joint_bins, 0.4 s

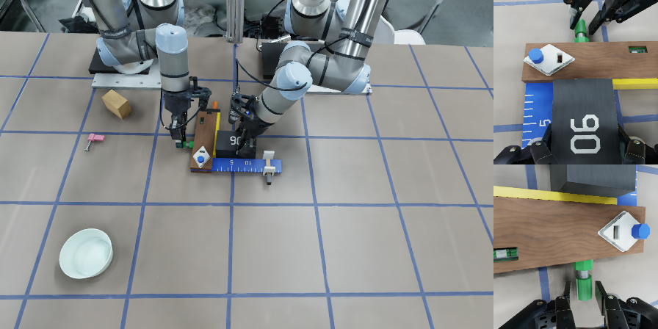R joints 107 -79 150 -184 -98 -71, 354 -161 26, 39 -2 -92, 92 -5 39, 33. L joints -106 -106 -130 -28 65 76, 371 10 38, -2 -42 -91, -100 6 0, 71. Camera 891 -2 803, -51 5 -86, 1 100 5

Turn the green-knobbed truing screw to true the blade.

128 128 128 127 128 128 98 128 128 128 128 128 128 90
